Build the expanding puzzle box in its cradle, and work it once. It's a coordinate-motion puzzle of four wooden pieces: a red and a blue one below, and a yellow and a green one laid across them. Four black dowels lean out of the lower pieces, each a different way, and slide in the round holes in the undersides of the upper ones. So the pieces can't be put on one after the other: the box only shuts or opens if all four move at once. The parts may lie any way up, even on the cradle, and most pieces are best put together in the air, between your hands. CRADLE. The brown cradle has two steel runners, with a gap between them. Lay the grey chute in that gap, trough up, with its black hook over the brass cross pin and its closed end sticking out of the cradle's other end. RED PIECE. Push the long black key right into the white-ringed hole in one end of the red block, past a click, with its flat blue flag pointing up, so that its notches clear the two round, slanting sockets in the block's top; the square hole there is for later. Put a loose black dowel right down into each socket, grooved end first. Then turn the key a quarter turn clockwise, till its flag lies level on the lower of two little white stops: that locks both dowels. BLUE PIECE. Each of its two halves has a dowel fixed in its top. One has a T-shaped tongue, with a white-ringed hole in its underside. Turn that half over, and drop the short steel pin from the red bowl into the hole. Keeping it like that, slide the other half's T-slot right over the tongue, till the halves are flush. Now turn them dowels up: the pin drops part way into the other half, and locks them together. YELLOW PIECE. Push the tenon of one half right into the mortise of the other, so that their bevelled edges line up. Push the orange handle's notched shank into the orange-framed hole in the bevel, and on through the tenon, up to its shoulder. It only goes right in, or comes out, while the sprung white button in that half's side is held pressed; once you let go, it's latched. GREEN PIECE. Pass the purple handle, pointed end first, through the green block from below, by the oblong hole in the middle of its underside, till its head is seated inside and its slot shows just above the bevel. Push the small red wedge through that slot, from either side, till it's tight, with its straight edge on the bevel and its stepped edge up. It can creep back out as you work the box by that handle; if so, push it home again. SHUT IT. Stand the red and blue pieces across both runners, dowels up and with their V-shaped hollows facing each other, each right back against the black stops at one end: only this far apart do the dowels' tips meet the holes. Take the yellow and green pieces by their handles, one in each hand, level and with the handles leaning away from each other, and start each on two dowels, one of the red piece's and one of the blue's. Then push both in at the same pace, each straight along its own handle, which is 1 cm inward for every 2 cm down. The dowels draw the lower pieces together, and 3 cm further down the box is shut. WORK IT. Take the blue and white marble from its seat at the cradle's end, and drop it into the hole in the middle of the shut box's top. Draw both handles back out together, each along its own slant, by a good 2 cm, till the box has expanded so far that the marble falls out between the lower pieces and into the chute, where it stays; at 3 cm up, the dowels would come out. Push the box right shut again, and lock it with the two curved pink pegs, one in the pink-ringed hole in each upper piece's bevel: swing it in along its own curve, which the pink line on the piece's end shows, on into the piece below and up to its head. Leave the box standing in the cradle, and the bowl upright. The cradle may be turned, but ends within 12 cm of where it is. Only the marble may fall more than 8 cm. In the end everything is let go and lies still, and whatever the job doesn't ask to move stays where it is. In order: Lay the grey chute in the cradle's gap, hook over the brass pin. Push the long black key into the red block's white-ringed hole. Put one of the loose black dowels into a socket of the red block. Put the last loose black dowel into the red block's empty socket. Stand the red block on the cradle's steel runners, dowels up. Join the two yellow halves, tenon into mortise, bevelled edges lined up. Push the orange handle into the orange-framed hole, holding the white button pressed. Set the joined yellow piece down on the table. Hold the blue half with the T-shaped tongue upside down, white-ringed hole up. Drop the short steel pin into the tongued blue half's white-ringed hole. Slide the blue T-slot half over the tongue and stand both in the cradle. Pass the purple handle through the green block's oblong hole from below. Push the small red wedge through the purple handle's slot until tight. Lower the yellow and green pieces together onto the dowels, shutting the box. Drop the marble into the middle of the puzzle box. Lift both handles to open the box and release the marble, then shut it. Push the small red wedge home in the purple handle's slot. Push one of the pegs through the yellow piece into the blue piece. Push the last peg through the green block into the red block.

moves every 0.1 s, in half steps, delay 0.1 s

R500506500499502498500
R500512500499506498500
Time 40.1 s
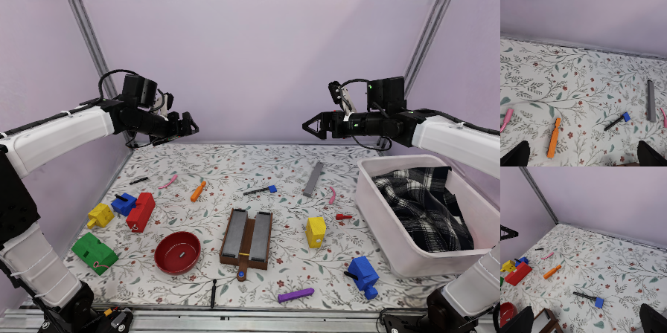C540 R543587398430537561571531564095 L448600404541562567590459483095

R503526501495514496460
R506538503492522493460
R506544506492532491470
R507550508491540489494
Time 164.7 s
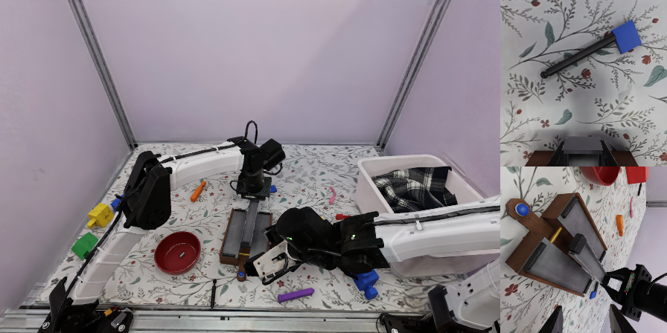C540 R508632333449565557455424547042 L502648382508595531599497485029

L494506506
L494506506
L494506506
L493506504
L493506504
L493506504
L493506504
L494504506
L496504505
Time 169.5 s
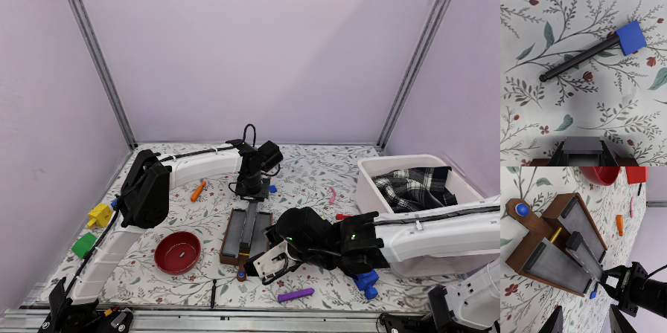C540 R508632333449565557455424547042 L501650383509594532599496484029

L510514494
L509516495
L506522494
L501524497496498505490
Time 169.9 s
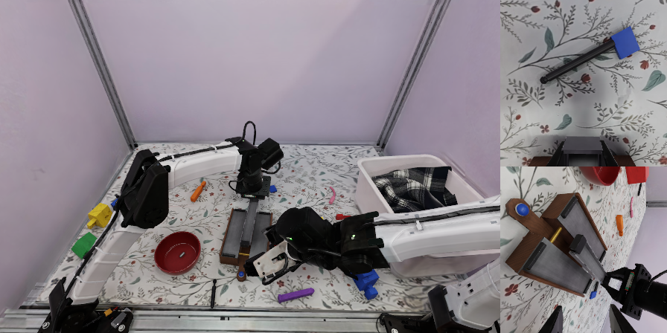C540 R508632333449565557455424547042 L502649383510594533599495484029

L497526499496498505490
L496526500496498505490
L495526496
L492526498
L489528497
L488526500
L489520501
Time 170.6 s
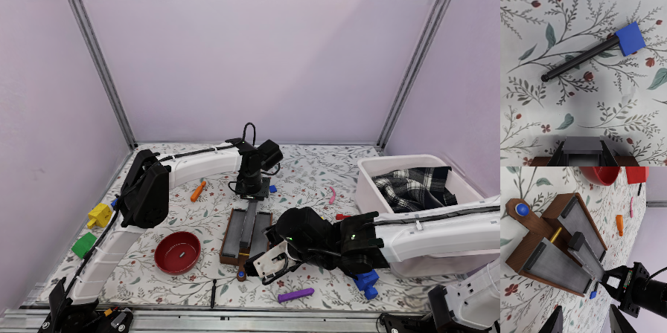C540 R508632333449565557455424547042 L501650383509594532599496484029

L500500500
L500500500
hold
hold
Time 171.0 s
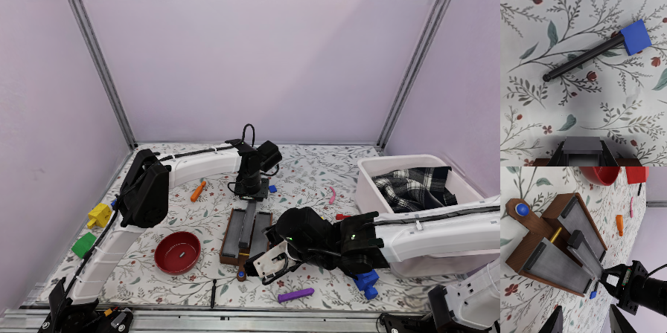C540 R508632333449565557455424547042 L500651383508595531599497485029

L500498500
L502496499
L503492501
L504488500
L506486499
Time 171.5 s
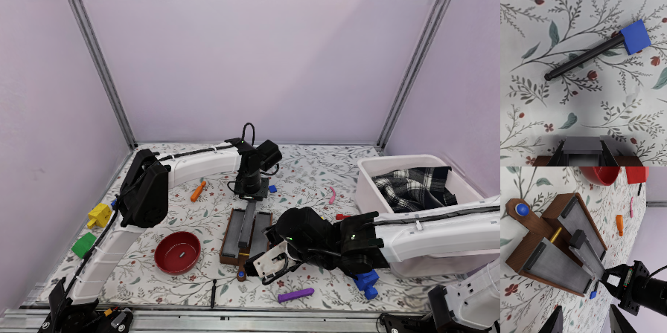C540 R508632333449565557455424547042 L500650383508595531599497485029

L505486497
L507486496
L506492494
L505500493
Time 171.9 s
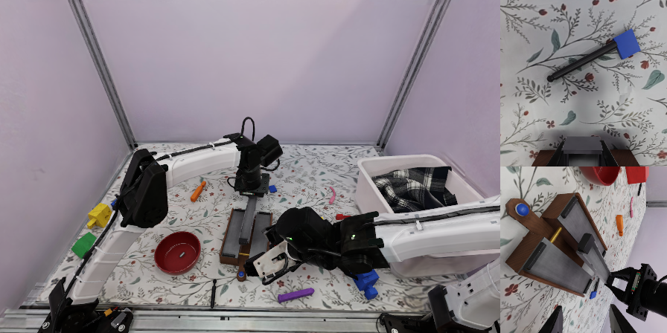C540 R508632333449565557455424547042 L501645383509594532599496485029

L503508494
L502514492496502505490
L505516493
L506518494
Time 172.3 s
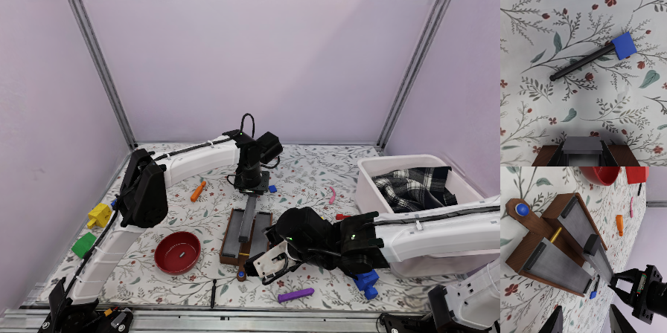C540 R508632333449565557455424547042 L501644383509594532599496485029

L506518494
L507518496
L507518496
L507518496
L507518496
L507516496
L507516496
L507518496
L507518496
L507518496
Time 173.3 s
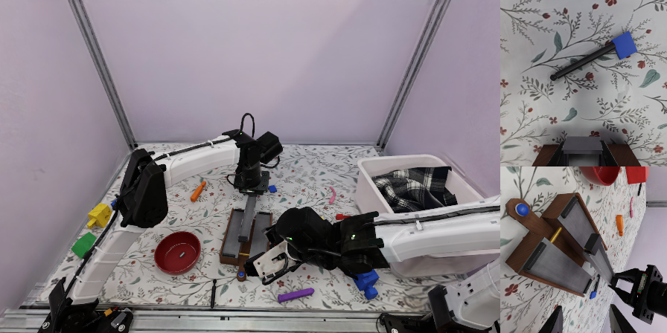C540 R508632333449565557455424547042 L500643383509594532599496485029

L507518496
L507518496
L507520496
L507520496
L506520494
L504522495
L504522495
